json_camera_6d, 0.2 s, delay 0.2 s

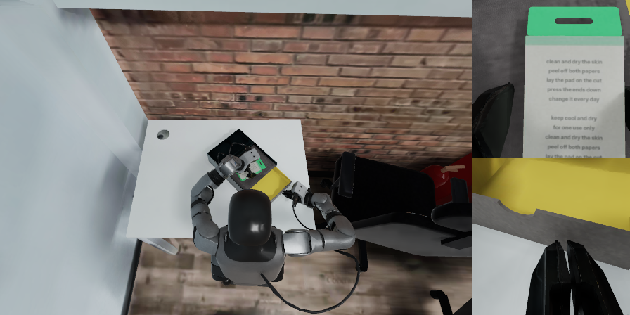R 217 159 1127, -77 -11 63, 45 -79 42, 4. L 61 46 1135, 48 14 86, 49 78 -40, 79. Camera 1103, -1 -46 -89
{"right": {"position": [0.217, 0.159, 1.127], "rotation": [-0.446, -0.610, -0.655, 0.452, -0.785, 0.423], "gripper": 0.004}, "left": {"position": [0.061, 0.046, 1.135], "rotation": [0.727, -0.615, -0.305, 0.488, 0.776, -0.400], "gripper": 0.079}}

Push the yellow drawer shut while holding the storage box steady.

{"right": {"position": [0.195, 0.138, 1.134], "rotation": [-0.433, -0.603, -0.670, 0.447, -0.789, 0.422], "gripper": 0.002}, "left": {"position": [0.058, 0.056, 1.143], "rotation": [0.737, -0.621, -0.267, 0.497, 0.765, -0.409], "gripper": 0.080}}
